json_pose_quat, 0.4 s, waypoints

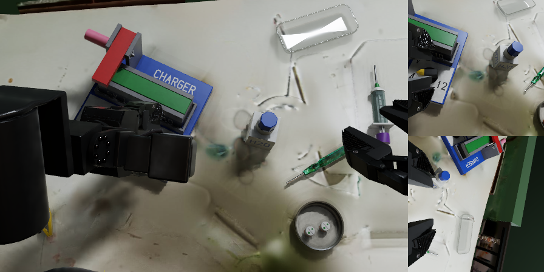R 376 -263 184, 66 37 -65, 50 -87 0, 48. L 389 11 74, 31 -39 -86, -92 9 -38, 24. Camera 139 7 857, 31 -8 -95, -2 -100 8
{"right": {"position": [0.376, -0.263, 0.184], "rotation": [0.106, -0.879, -0.234, -0.402], "gripper": 0.048}, "left": {"position": [0.389, 0.011, 0.074], "rotation": [0.006, 0.621, -0.739, 0.261], "gripper": 0.024}}

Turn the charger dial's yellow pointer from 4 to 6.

{"right": {"position": [0.379, -0.262, 0.188], "rotation": [0.106, -0.877, -0.234, -0.406]}, "left": {"position": [0.392, 0.014, 0.047], "rotation": [0.004, 0.623, -0.738, 0.261]}}
